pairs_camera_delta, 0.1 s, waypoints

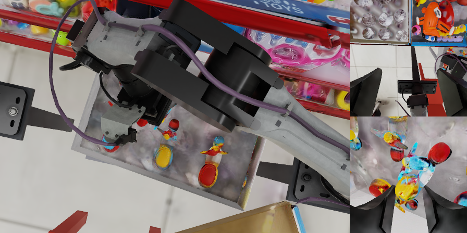R -16 -37 896, 28 50 82, -86 -24 45, 43. L -302 -324 420, 6 -38 92, 98 19 2, 87. Camera 948, 4 -7 -100

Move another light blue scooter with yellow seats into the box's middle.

R: position x=-8 y=-5 z=+6 rotation rx=+1.8 ry=-1.5 rz=+0.7 grip=-43 | L: position x=+0 y=+0 z=+0
